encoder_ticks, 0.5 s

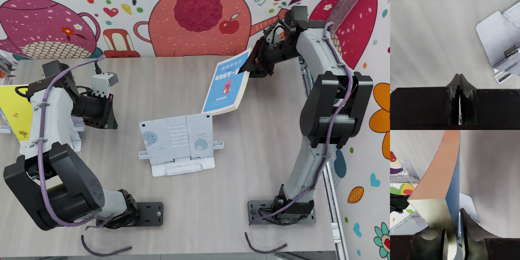R joints -3 122 101 -58 -44 21, 423 -125 131, 18 68 -71, -26 -66 -71, 14. L joints 22 89 65 -62 27 39, 259 275 112, 25 -39 -89, -35 -89 29, 0. Camera -23 28 810, 35 0 -94, -2 -100 -1
2015,3438,3202,1394,1551,2290,14,2303,3058,2791,1348,2354,2495,0

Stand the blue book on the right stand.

2008,3392,3217,1415,1485,2273,0,2374,2949,2762,1249,2327,2740,0
